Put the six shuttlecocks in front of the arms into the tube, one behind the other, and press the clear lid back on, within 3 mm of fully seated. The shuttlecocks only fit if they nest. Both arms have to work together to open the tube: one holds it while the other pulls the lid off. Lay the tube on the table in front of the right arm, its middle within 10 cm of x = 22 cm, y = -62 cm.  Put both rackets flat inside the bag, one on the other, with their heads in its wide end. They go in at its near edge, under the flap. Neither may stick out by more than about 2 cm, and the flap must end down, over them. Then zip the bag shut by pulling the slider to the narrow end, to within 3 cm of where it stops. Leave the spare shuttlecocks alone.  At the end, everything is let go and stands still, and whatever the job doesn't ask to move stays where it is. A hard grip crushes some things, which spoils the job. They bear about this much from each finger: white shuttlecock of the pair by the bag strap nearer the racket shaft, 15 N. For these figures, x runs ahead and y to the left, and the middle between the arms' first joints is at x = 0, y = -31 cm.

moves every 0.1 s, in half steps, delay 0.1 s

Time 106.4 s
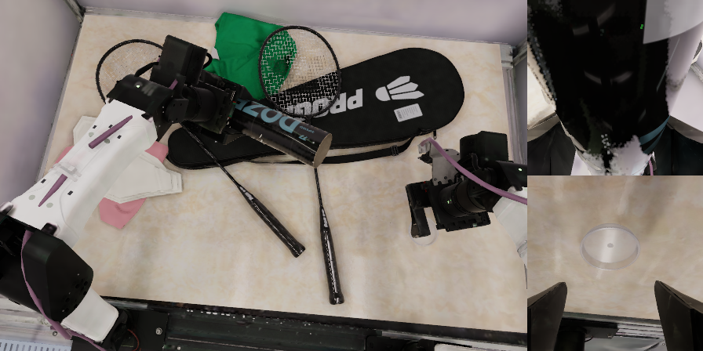C575 R590679270501600501599499516081 L492658328544583534533450580062

R501542508
R500540516
R500536518506500499500
R502526520506500499500
R502522520506500499500
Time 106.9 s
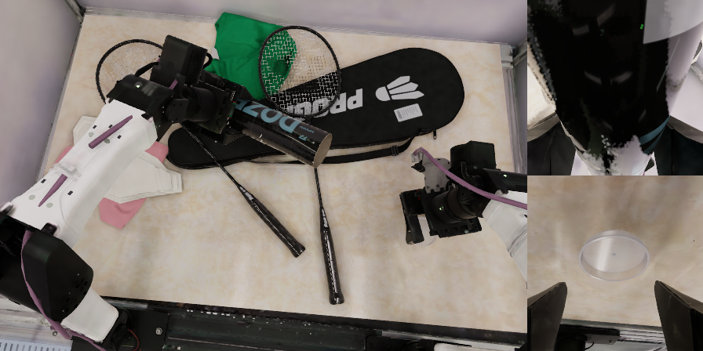C575 R590685268501600499599499516081 L492658328544583534533450580062

R500520518506500499500
R499522514506500499500
R499518512
R499520514
R500520516
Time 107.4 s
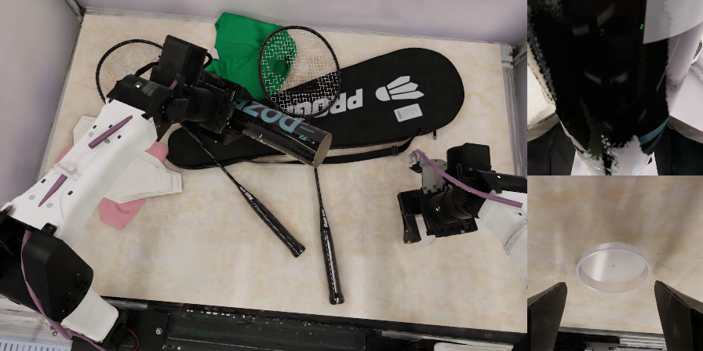C575 R590688268501600499599499516081 L492658328544583534533450580062

R499516514
R499512514
R499506514
R499506514
R499506512
